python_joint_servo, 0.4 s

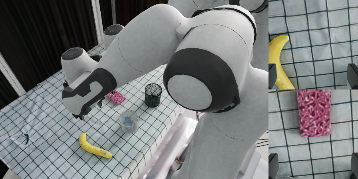R joints 15 25 22 -112 -12 134 3, 497 114 128, -1 0 -100, -7 -100 0, 85. L joints 22 2 -14 -140 0 141 -32, 478 312 152, 0 -1 -100, -9 -100 1, 85. Camera 18 548 880, 42 -48 -77, -75 -66 -1
right.servo_j([0.263, 0.441, 0.384, -1.950, -0.216, 2.344, 0.059])
right.gripper.move(0.085)
left.servo_j([0.383, 0.031, -0.249, -2.441, 0.000, 2.467, -0.562])
left.gripper.move(0.085)

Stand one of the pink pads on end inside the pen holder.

right.servo_j([0.264, 0.451, 0.383, -1.942, -0.221, 2.344, 0.061])
left.servo_j([0.383, 0.030, -0.249, -2.441, 0.000, 2.467, -0.563])
